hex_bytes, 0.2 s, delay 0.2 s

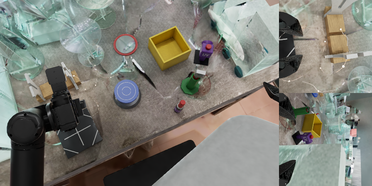R 422 651 280, -69 28 67, 69 -1 72, 92. L -250 786 198, -22 92 32, 94 11 32, 44. Camera 836, 0 95 30, 100 0 0

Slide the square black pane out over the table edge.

8008008008008008000007E280781B7E17BD7D884D
